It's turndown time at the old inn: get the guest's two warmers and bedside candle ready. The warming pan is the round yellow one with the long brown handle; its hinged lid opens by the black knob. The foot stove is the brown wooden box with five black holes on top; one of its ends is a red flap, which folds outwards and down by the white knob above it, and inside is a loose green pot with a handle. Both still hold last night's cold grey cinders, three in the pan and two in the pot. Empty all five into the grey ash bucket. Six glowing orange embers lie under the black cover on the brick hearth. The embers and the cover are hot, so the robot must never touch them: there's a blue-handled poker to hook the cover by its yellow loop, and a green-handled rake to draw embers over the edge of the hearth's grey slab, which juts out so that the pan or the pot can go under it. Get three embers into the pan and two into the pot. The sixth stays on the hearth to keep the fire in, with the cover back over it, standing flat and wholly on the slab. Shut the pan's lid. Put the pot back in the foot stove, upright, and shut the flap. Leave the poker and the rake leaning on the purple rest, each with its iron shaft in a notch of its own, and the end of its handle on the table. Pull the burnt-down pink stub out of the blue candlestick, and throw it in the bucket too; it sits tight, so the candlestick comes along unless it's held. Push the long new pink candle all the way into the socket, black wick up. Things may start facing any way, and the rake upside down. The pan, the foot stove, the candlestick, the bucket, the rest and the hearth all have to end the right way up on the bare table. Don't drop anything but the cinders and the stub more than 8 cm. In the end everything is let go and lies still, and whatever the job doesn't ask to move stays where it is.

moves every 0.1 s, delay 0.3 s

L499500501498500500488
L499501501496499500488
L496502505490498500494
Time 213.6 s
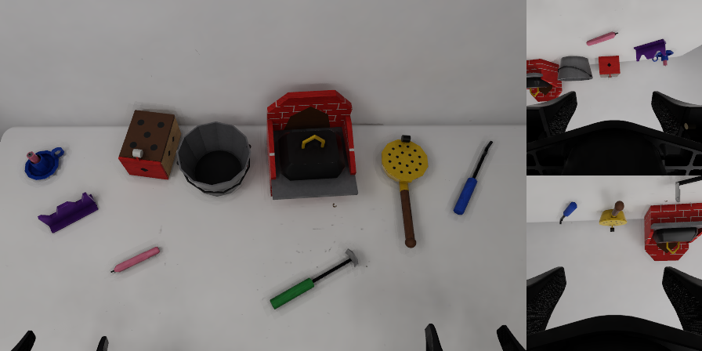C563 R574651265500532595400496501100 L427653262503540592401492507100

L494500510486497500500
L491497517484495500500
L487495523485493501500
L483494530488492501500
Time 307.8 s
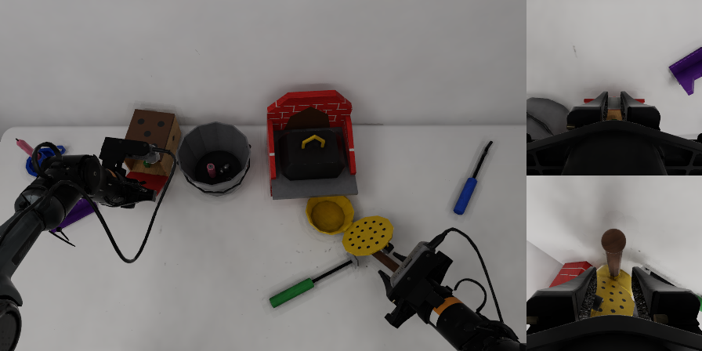C563 R557677295471568567439540432035 L432680328503597524401500515016

L498516491495500501500
L498514492496500501500
L499512493496500501500
L499511494497500501500
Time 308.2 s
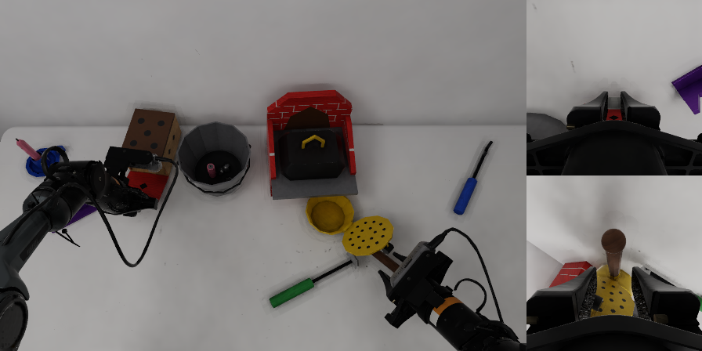C563 R557677295471568567439540432035 L432685326503598519401500515016

L499508494
L499505495
L499504495
L499504495
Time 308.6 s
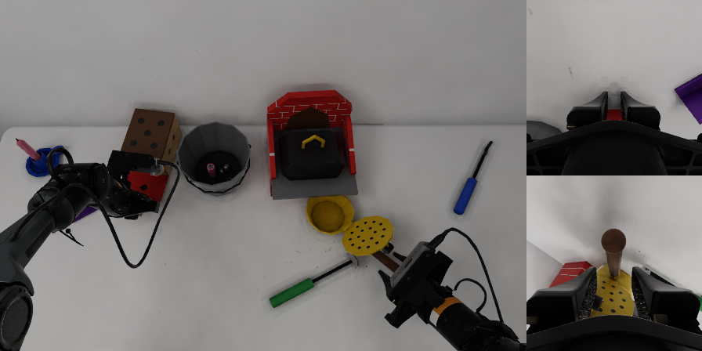C563 R557677295471568567439540432035 L432687325503598517401500515016

L499504495498500500519
L499503495498500500519
L499503494498500500511
L499503493
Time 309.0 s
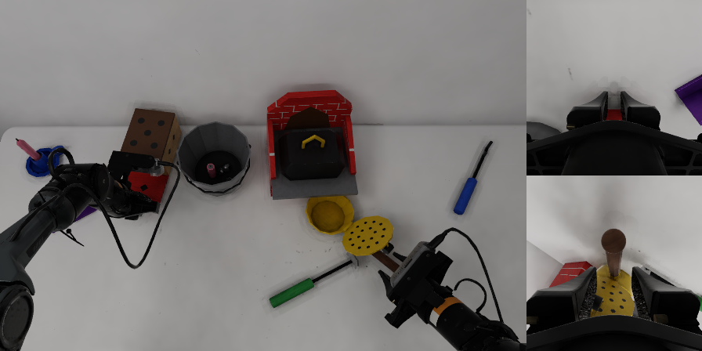C563 R557677295471568567439540432035 L432688326502598518401500515022

L499503494
L500502495
L500501496
L500501497
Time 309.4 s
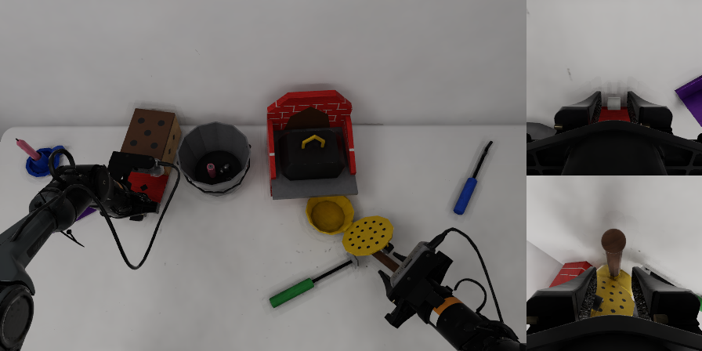C563 R557677295471568567439540432035 L432688325502598518401500515033

L500500498
hold
hold
hold
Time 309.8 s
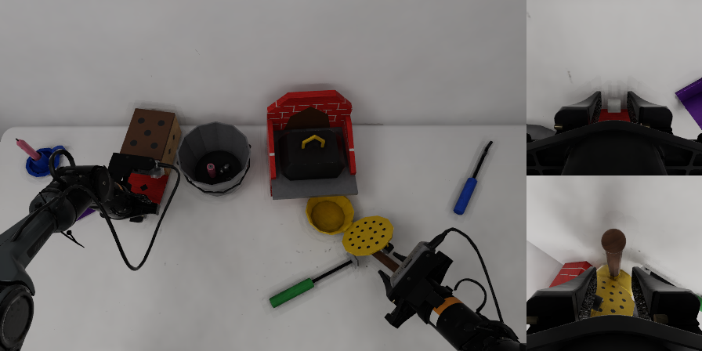C563 R557677295471568567439540432035 L432688324502599517401500515033

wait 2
L500496500
L500492499
L499481498
L499471497502500501500
L500469501507500501500
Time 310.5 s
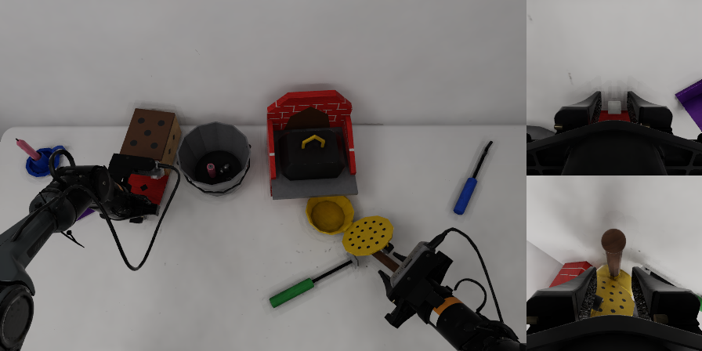C563 R557677295471568567439540432035 L432688324502599515401500515033

L500471506512500502500
L499480511518500502500
L501484517523500503500
L502487521526500502500
